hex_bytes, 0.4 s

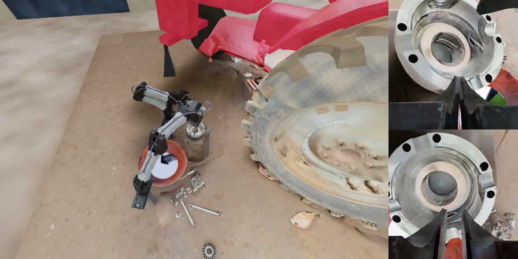R 15 906 717, 35 84 42, 78 -1 -63, 15. L -35 938 791, 56 28 -78, -65 -44 -62, 0. Camera 1354, 0 80 60, 100 0 0

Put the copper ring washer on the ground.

8047E08948047F87FCD6C800800800800800800FFF
